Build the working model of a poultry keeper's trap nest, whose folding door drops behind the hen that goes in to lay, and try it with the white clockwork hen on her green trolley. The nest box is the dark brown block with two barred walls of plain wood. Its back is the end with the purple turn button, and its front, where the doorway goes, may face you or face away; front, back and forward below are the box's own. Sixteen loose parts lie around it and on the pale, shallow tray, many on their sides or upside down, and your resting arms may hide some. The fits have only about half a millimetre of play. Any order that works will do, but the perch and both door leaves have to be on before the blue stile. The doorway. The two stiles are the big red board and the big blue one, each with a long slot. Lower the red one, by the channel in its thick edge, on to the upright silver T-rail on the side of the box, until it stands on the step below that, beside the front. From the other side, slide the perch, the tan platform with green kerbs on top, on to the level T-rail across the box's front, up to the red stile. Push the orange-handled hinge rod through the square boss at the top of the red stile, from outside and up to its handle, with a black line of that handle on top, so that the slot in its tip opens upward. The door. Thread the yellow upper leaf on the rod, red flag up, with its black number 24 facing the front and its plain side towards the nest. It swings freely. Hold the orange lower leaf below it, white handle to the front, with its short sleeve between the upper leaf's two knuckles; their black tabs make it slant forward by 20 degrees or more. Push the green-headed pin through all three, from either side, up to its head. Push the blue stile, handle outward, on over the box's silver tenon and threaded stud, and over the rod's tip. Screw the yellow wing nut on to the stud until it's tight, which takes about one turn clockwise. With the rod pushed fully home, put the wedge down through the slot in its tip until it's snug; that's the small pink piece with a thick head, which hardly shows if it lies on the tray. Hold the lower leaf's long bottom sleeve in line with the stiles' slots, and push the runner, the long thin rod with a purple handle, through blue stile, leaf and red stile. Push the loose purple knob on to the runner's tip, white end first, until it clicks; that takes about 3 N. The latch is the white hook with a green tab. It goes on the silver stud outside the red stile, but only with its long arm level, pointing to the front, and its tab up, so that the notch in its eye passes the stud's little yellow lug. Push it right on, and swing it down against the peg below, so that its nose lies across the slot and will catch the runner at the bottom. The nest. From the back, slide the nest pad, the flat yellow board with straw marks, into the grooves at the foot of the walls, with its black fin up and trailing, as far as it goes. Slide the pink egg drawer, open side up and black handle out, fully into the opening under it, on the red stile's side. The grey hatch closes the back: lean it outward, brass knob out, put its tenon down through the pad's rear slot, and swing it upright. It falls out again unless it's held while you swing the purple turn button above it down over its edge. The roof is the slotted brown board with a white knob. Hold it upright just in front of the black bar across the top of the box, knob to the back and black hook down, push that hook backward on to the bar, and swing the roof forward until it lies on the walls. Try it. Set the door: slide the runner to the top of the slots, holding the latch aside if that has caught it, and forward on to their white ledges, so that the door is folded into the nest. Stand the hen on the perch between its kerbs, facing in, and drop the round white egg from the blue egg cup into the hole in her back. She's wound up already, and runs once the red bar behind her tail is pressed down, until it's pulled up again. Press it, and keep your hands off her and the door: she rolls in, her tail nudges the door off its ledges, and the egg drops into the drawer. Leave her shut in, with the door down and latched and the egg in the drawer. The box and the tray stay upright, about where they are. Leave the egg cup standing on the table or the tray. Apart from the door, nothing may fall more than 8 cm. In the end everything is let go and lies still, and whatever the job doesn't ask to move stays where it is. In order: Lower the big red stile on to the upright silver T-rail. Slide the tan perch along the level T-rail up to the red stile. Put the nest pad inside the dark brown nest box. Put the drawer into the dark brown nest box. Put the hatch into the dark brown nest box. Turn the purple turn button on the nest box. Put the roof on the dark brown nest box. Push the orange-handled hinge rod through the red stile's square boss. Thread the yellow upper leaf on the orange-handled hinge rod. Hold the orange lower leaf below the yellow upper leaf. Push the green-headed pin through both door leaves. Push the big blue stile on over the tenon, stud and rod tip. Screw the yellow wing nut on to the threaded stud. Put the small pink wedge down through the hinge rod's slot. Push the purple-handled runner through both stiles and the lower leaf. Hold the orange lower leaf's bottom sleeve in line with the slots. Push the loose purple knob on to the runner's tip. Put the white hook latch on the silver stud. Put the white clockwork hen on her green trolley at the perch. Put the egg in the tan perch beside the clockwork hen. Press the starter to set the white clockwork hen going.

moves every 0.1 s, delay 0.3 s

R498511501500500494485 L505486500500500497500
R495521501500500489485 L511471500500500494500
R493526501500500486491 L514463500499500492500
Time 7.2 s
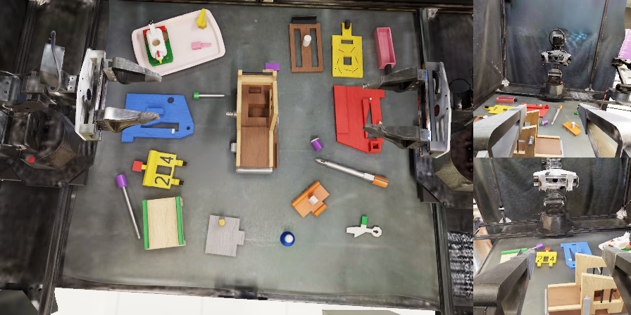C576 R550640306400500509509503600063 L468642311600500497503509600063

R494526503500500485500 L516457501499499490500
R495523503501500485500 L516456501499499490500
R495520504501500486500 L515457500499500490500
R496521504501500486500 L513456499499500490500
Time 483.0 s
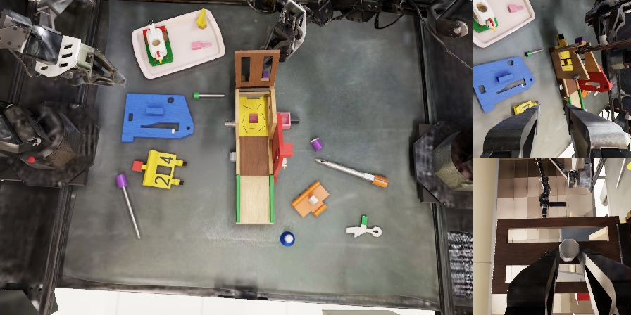C576 R508669338431501428501600500015 L446658326566575504427564526028

R501500508 L501511502499501504500
R501500509 L501511502498500504500
R501499510501501500490 L501511502498500504500
R501500511 L501511502498500504500
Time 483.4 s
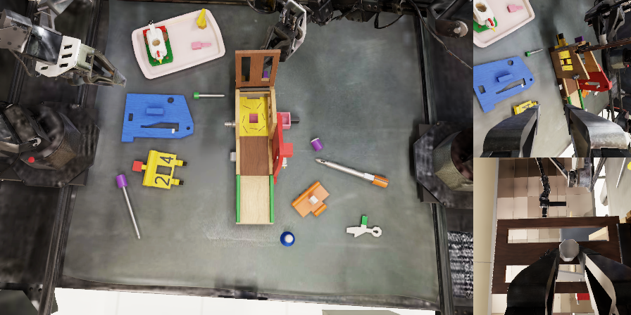C576 R508669338431501427501600500015 L446658325567575503427564526028

R501499511 L501511502498500504500
R501499511 L501510502499500504500
R501499511502503501490 L501511502498500504500
R501499511 L501511502498501504500
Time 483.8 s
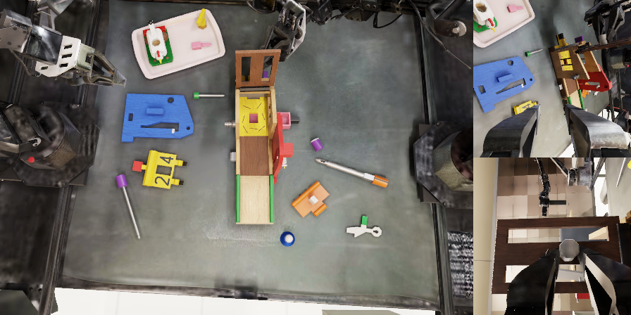C576 R508669338432501427501600500015 L446658325567575503427564526028

R501500510 L501510502499501504500
R501500510 L501511502498500504500
R501499510 L501511502498500504500
R501499511 L501511502498500504500
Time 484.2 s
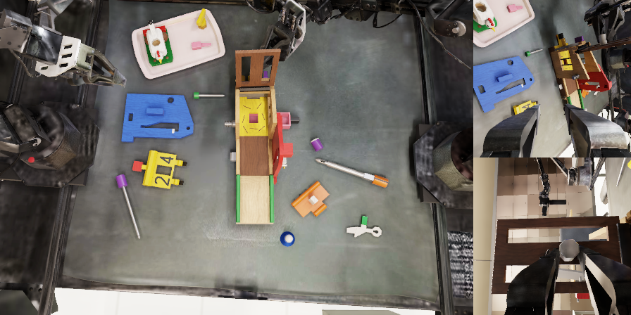C576 R508669338432501427501600500015 L446658325567575503427564526028

R501499511 L501511502499500504500
R500500500500500500490 L501511502498500504500
L501510502498500504500
L500511501498500504500
L501511502498501504500
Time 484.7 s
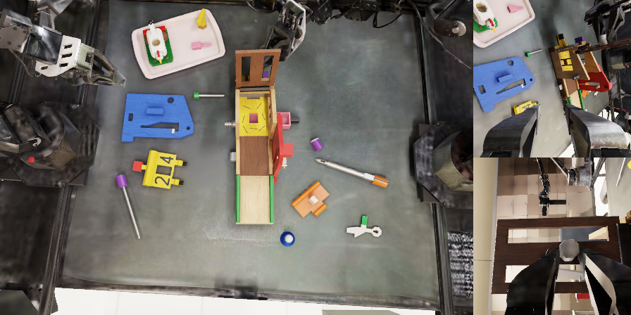C576 R508669338432501427501600500015 L446658326567575503427564526028

R501499501501501501490 L501510501498501504500
R503499501502503501490 L500511502499500504500
R503500502 L501511502499500504500
R502499504 L501510502499500504500
R502499506 L501510501498501504500
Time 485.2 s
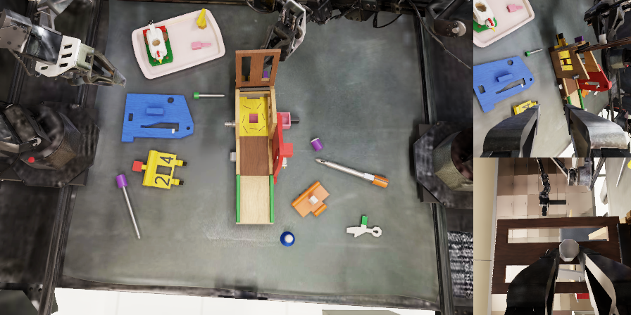C576 R508669338431501427500600500015 L446658325567575503427564526028

R502500506 L501510501498501504500
R501500505 L501510502498501504500
R500499504 L501511502499500504500
R500499505 L501510502499500504500
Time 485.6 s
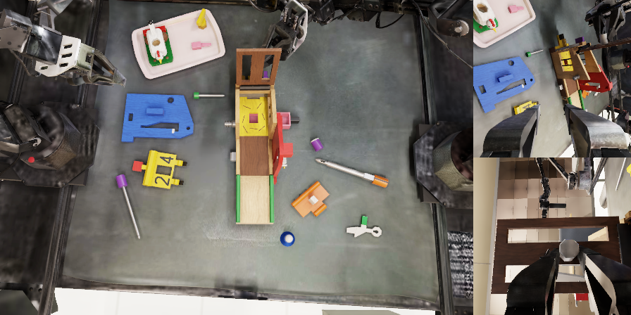C576 R508669340430501429500600501015 L446658325566575503427564526028

R500500506 L502510502499500504500
R500500505 L501510501498501504500
L502510501498501503500
L501510502499501504500
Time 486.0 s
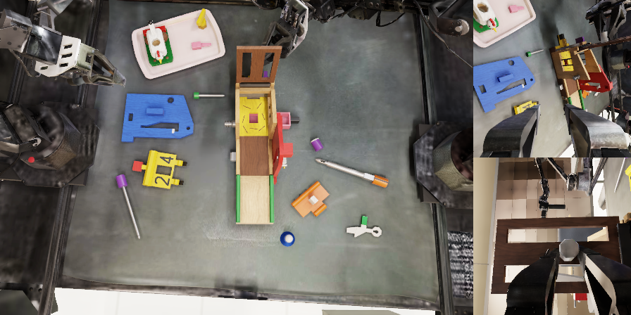C576 R508669341429501429500600502015 L446658326566575504427563525028

L501510503499500504500
L501510502498500504500
L502509502498500503500
L501510502498500504500
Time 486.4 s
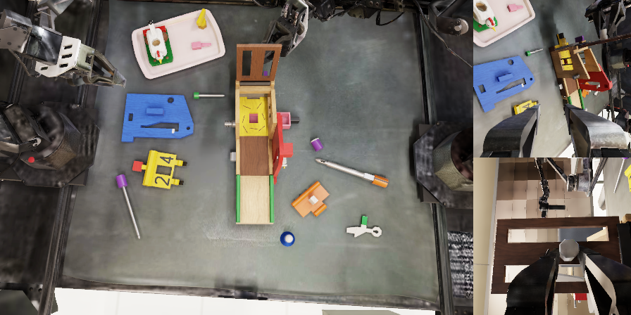C576 R508669341430501429500600502015 L446658325566575503427563526028

L501510502499500504500
L501510502499500504500
L502510502499500504500
L502509502498501503500
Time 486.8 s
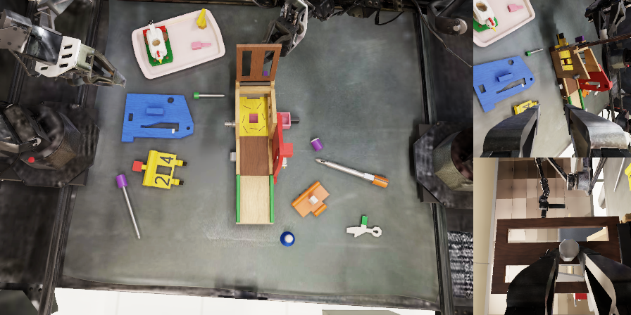C576 R508669341430501428500600502015 L446658325566575503427563526028

L502509501498501503500
L501510502498501504500
L501511502498500504500
L501511502499500504500
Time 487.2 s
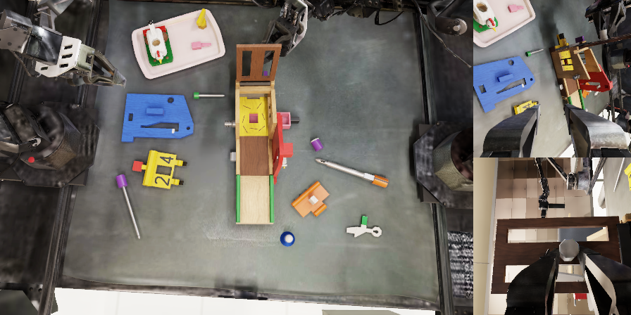C576 R508669341430501428500600502015 L446658325566575503427564526028

L501510503499500504500
L501510502499501504500
L501510501498501504500
L501510502498501504500
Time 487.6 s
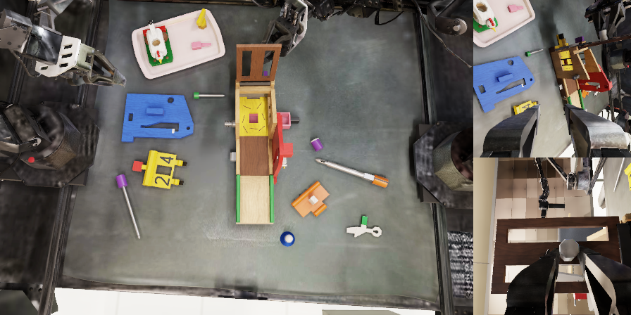C576 R508669341430501428500600502015 L446658326566575504427564526028

L501510502499500504500
L501510502499500504500
L502510503499500504500
L502510502498501504500
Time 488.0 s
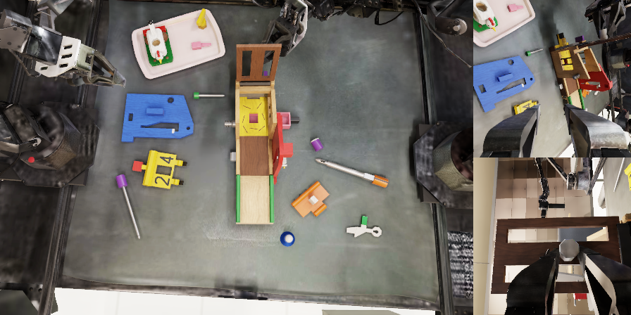C576 R508669341430501428500600502015 L446658325566575503427563526028

L502510502498501503500
L501510502498501504500
L501511502498500504500
L501511502499500504500
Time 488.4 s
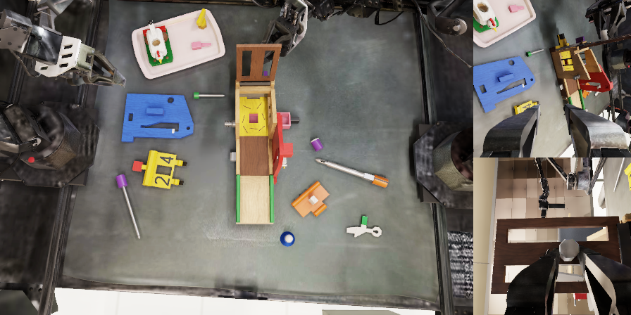C576 R508669341430501428500600502015 L446658325566575503427564526028

L501510502499500504500
L501510502498500504500
L501510501498501504500
L501510501498501504500
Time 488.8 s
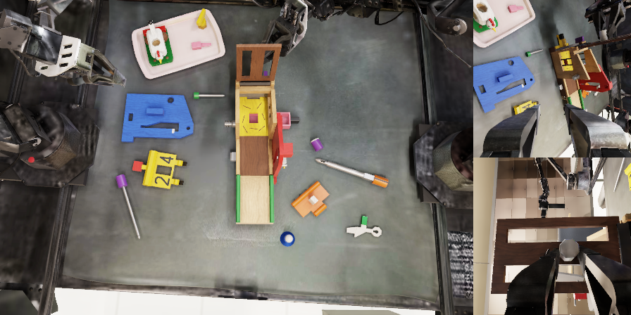C576 R508669341430501428500600502015 L446658326566575504427563526028

L501510502499501504500
L502510502499501504500
L502510502499501504500
R500499496508500500490 L502510502499501503500
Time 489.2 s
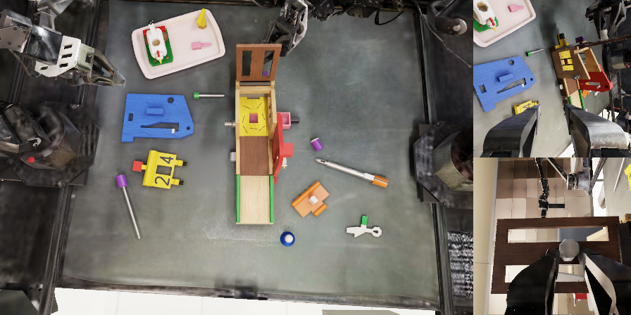C576 R508669341430501428500600502015 L446658326566575503427563526028

R499498491516499499490 L502510501498501504500
R499499485522500499490 L501509502499500504500
R499499483524500499490 L501511502499500504500
R500501482524500499490 L501510501498501504500
R500502482524500499490 L502509502498501503500
R500503482525500499490 L502510501498501504500
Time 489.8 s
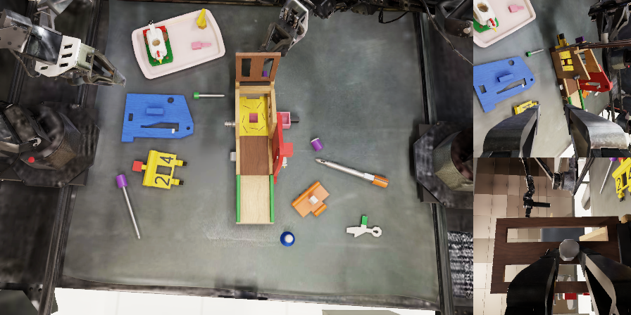C576 R508668338430516430500598522015 L446658326566575504427563525028

R500504482525500499490 L501510503499500504500
R500506482524500498490 L501510502499500504500
R500507482524500498490 L501510502498500504500
R500509483524500498490 L502510501498501504500
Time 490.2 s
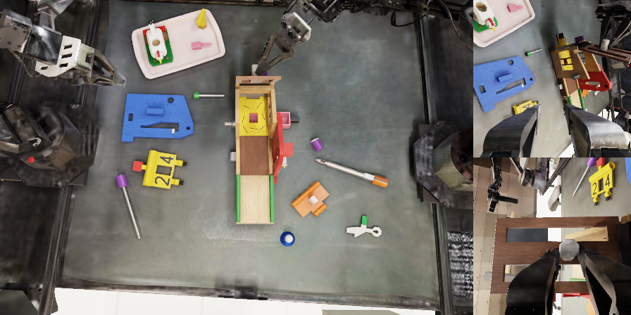C576 R508669333430535437500587549015 L446658326566575503427563526028

R500510483524499499490 L501510502498501504500
R500510485522499499490 L501510502498501504500
R500510486519500498490 L501510502499500504500
R501510487517500498490 L501510502499500504500
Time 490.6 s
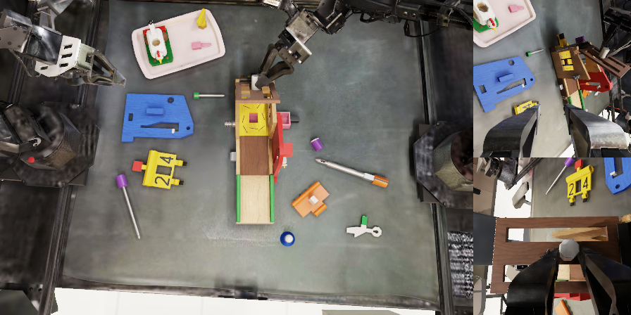C576 R508671329430551450500570571015 L446658325566575503427563526028

R501510489515500499490 L502510502499500504500
R501510488514499499490 L502510502498501503500
R501510489513499498490 L502510501498501503500
R500509490512499498490 L501510502498500504500
